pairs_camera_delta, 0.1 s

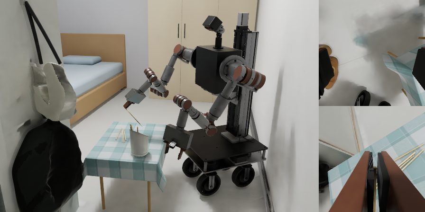R -239 1 2031, -70 68 24, 46 16 88, 4. L 74 257 1520, -23 94 25, -84 -32 44, 72. Camera 923, 0 -94 -34

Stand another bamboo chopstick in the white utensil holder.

R: position x=+11 y=-28 z=-48 rotation rx=+3.3 ry=-16.6 rz=+7.6 grip=-4 | L: position x=+0 y=+0 z=+0
